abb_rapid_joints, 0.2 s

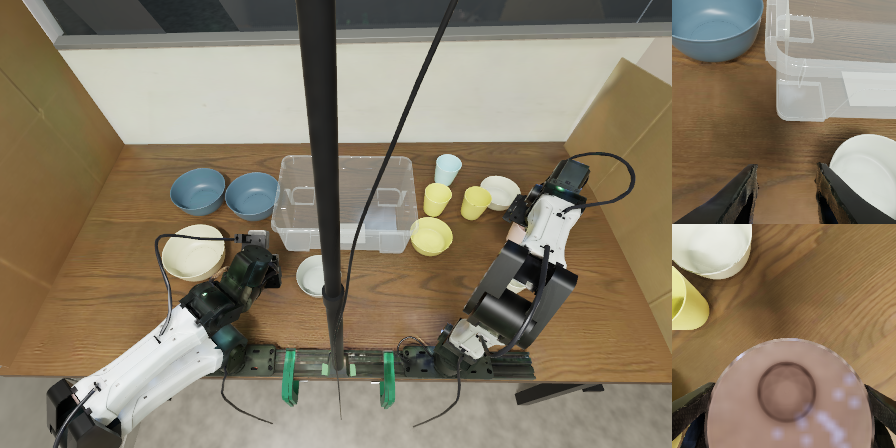R joints -36 82 65 -42 0 0, 290 -466 181, 41 -31 -86, -60 -80 0, 77. L joints -41 30 22 -32 -25 -29, 211 170 143, 80 -11 -59, -5 -99 12, 34. Camera -190 -15 882, 56 3 -83, 2 -100 -2
T_ROB_R: MoveAbsJ [-35.7,81.6,65.3,-42.3,0.0,-0.3], vmax, fine, tool0;
T_ROB_R: g_MoveTo 76.6;
T_ROB_L: MoveAbsJ [-40.5,29.7,21.7,-32.3,-24.6,-28.5], vmax, fine, tool0;
T_ROB_L: g_MoveTo 34.2;

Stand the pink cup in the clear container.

T_ROB_R: MoveAbsJ [-23.4,79.0,71.9,-47.6,-0.7,-1.2], vmax, fine, tool0;
T_ROB_R: g_MoveTo 35.1;
T_ROB_L: MoveAbsJ [-42.2,37.6,27.9,-36.7,-23.1,-36.7], vmax, fine, tool0;
T_ROB_L: g_MoveTo 34.1;
